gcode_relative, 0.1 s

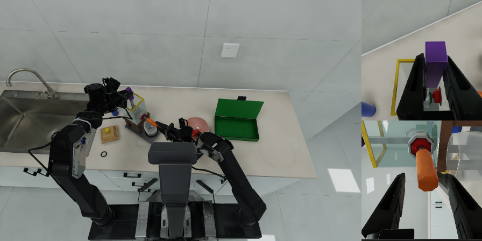R 391 97 138, 57 82 -1, -1 0 -100, 41. L 467 221 313, 78 -52 -35, -55 -84 1, 18. Camera -95 -14 981, 52 -1 -85, 0 -100 1

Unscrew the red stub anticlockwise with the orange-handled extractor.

T1 G91 G1 X2.6 Y3.3 Z-0.6 A0.1 B-0.1 C0.1 S40.5
T2 G91 G1 X0.0 Y0.0 Z0.0 A0.0 B0.0 C0.0 S0.0
